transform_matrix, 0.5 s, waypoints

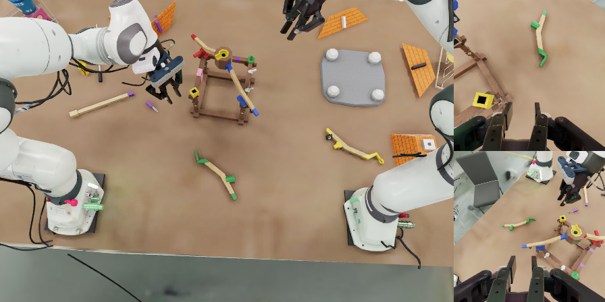R 381 -155 453, -42 41 -81, 80 60 -11, 27. L 302 190 196, -28 -30 -91, -74 67 0, 36. Camera -262 -6 1205, 35 0 -94, 5 -100 2
right matrix: -0.437 0.795 -0.421 0.381 0.693 0.595 0.406 -0.155 0.573 -0.115 -0.811 0.453; gripper: 0.027
left matrix: -0.612 -0.741 -0.277 0.302 -0.677 0.672 -0.300 0.190 0.408 0.004 -0.913 0.196; gripper: 0.036

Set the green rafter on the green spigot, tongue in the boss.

right matrix: -0.767 0.641 -0.008 0.348 0.596 0.718 0.358 -0.116 0.235 0.270 -0.934 0.533
left matrix: -0.537 -0.790 -0.297 0.197 -0.695 0.614 -0.375 0.136 0.479 0.005 -0.878 0.122
